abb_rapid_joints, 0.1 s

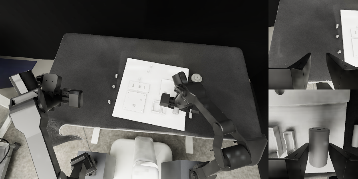R joints 18 101 72 -58 2 28, 313 -152 57, 7 -1 -100, -17 -99 0, 28. L joints 31 67 78 -67 21 27, 266 337 262, 63 -4 -77, -5 -100 1, 25. Camera 19 55 854, 43 2 -90, 8 -100 2
T_ROB_R: MoveAbsJ [18.4,100.8,72.4,-58.0,2.0,27.9], vmax, fine, tool0;
T_ROB_R: g_MoveTo 28.4;
T_ROB_L: MoveAbsJ [30.8,66.9,77.9,-66.9,21.1,27.2], vmax, fine, tool0;
T_ROB_L: g_MoveTo 24.5;

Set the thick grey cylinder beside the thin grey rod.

T_ROB_R: MoveAbsJ [9.5,97.2,67.5,-56.7,1.3,18.0], vmax, fine, tool0;
T_ROB_R: g_MoveTo 23.2;
T_ROB_L: g_MoveTo 24.7;
